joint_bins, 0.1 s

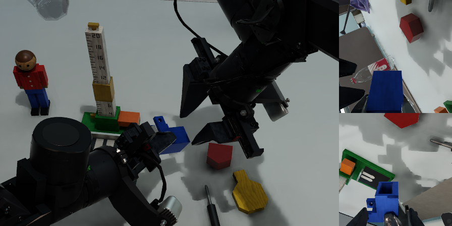R joints 29 114 97 -57 -23 93, 357 -31 124, 0 48 -88, -88 -42 -23, 40. L joints -41 100 34 47 1 113, 340 10 98, 69 -63 -36, -1 48 -88, 30. Camera -31 -29 623, 63 5 -77, 7 -100 0

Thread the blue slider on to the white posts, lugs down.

130 130 126 134 127 129 115 128 128 128 128 128 128 0
